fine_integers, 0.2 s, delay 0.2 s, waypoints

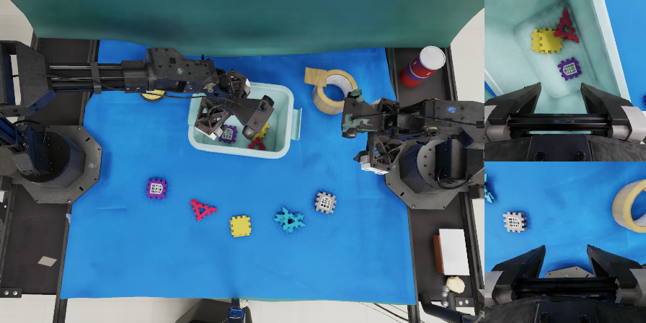R 35 -263 144, 4 18 -98, 98 -22 0, 60. L 105 37 116, -1 -18 -98, -85 52 -9, 60. Camera -158 20 819, 21 -2 -98, 1 -100 2
3485,-26262,14425,-23517,-18879,-2251,6000,10457,3741,11627,14689,-26505,2370,6012

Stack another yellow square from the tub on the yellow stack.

10109,-29249,18759,-23095,-19014,-2494,6060,10468,-3021,7649,12536,-27584,2764,6060
